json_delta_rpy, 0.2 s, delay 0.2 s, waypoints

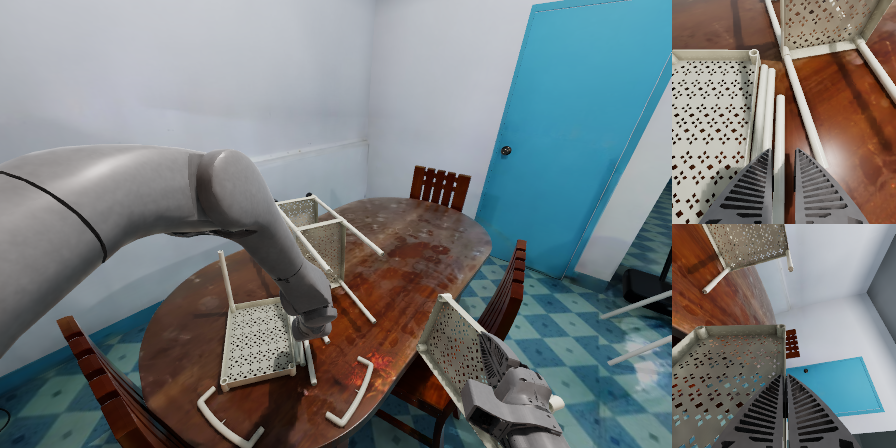R 455 -309 248, 98 -16 -12, 8 -22 97, 2. L 634 98 47, 48 12 -87, 25 -97 0, 28. Base. Camera 45 24 729, 89 -1 -45, 0 -100 1

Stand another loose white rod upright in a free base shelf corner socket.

{"right": {"position": {"x": 0.1, "y": 0.0, "z": -0.5}, "rotation": {"roll": 0.4, "pitch": 0.2, "yaw": 0.2}, "grip": 0.00}, "left": {"position": {"x": 10.0, "y": 0.0, "z": -20.0}, "rotation": {"roll": 0.1, "pitch": 0.3, "yaw": 0.2}, "grip": 0.24}, "base": {"forward": -0.2, "left": 0.1, "turn_left": -0.1}}
